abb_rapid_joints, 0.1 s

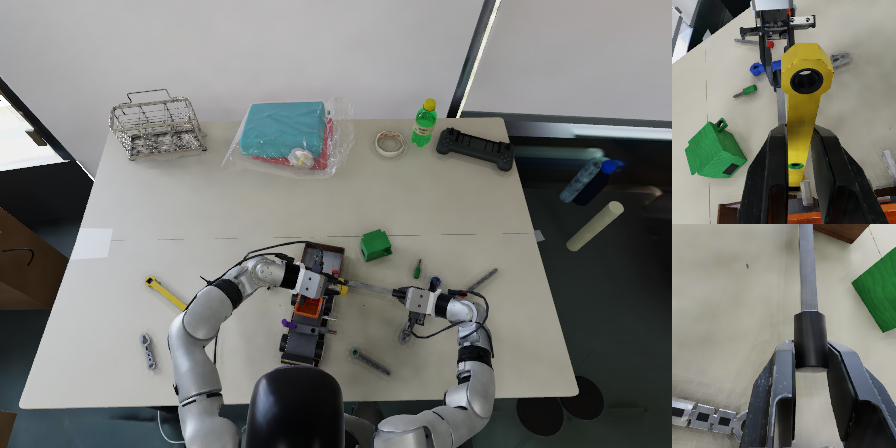R joints -28 -53 16 39 13 -29 63, 325 -207 39, 45 69 -57, 88 -23 41, 18. L joints -92 37 -113 34 -68 -40 -43, 314 -59 123, -8 -89 -44, -85 29 -43, 14. Camera -5 -37 995, 48 -2 -88, -3 -100 1
T_ROB_R: MoveAbsJ [-27.7,-53.2,15.9,39.1,12.9,-29.1,62.7], vmax, fine, tool0;
T_ROB_R: g_MoveTo 17.8;
T_ROB_L: MoveAbsJ [-92.3,36.7,-113.3,33.8,-67.7,-39.9,-42.9], vmax, fine, tool0;
T_ROB_L: g_MoveTo 13.9;

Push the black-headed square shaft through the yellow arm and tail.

T_ROB_R: MoveAbsJ [-31.5,-51.8,16.9,44.4,12.4,-32.3,65.4], vmax, fine, tool0;
T_ROB_R: g_MoveTo 0.0;
T_ROB_L: g_MoveTo 0.0;
